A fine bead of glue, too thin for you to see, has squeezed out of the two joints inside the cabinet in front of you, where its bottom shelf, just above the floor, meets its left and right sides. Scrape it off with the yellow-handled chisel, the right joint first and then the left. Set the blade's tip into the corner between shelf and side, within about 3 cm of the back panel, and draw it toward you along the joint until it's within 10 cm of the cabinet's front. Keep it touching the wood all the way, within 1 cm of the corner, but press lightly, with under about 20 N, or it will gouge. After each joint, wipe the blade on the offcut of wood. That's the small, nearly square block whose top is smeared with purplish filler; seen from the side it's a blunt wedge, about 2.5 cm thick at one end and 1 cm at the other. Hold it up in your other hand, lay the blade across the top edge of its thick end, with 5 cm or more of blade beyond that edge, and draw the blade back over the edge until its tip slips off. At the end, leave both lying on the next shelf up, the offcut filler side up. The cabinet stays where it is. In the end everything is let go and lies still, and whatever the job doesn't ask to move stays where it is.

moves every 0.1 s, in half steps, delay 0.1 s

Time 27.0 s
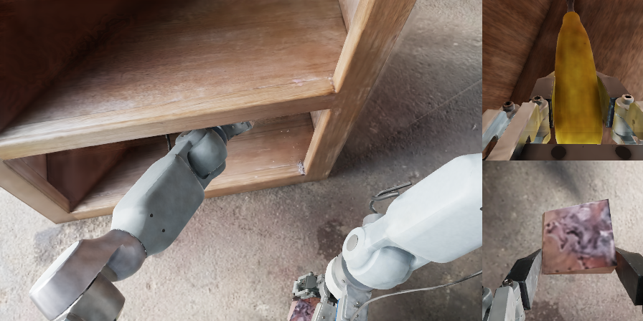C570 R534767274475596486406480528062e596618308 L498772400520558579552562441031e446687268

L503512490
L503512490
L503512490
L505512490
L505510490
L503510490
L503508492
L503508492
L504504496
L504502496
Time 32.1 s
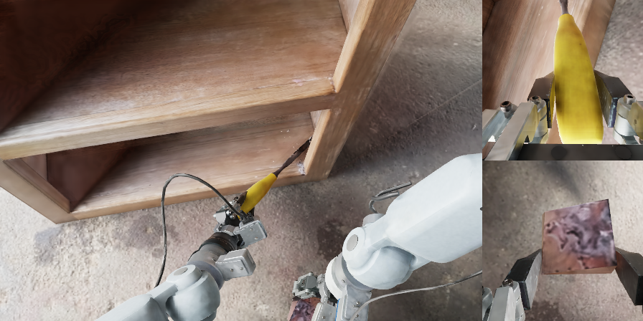C570 R534767274475596486406480528062e596618308 L506772330533558574544560433033e415693223

L495504487
L495504491
L494504495e501502488
L494506495e503502490
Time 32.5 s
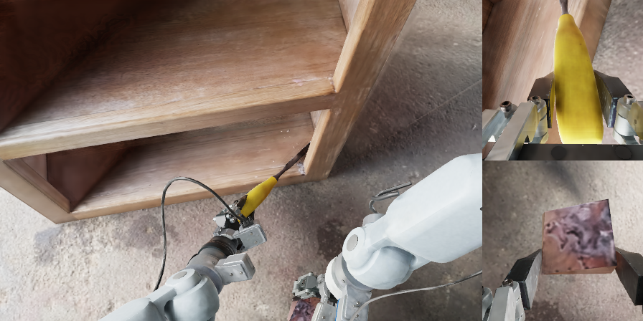C570 R534767274475596486406480528062e596618308 L506772329534558574543561433033e414693222

L494506497
L494504499
L494504499
L494504499
L494504499
L494504499
L496504500
L496504500
L496502500
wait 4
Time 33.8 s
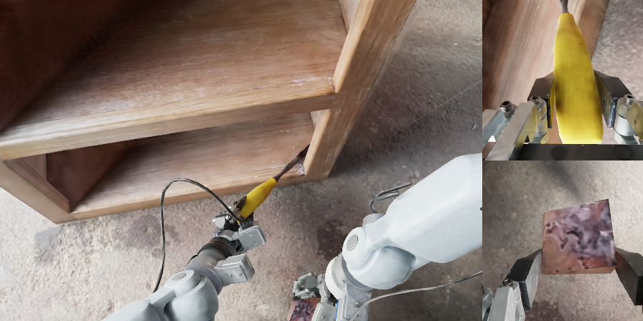C570 R534767274475596486406480528061e596618308 L506772328534558574543560433033e413693221

L477486486
L457474472
L438452472502502498490
L435434482502506496490
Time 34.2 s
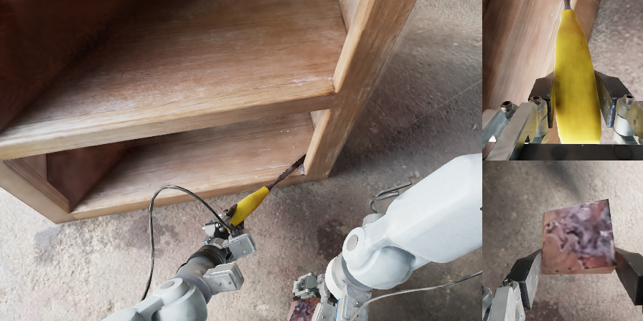C570 R534767274475596486406480528061e596618308 L499771323533560572542560431032e407689218

L437442512502518496490
L444448543502528496490
L455458554506520499490
L462454522504520500490
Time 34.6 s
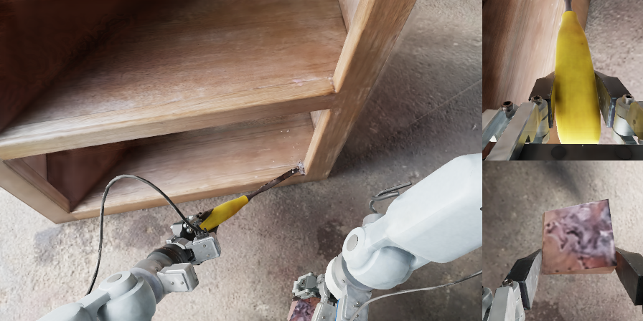C570 R534767274475596486406480528061e596618308 L488766319543563565533556424031e393679218

L466452481498530500490
L468456495502522500490
L480452494504518498490e468460495
L481450472500526498490e463450490
